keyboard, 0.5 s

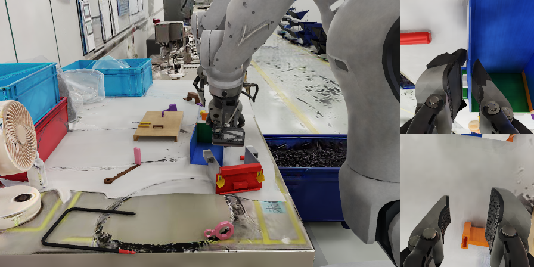R 31 306 980, 3 88 -48, -100 3 0, 34. L 59 346 802, 3 96 28, -99 0 12, 3. Camera 400, 0 38 93, 100 0 0

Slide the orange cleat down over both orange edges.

R> a16 r3 w36 i14 q7 x12 L> x3
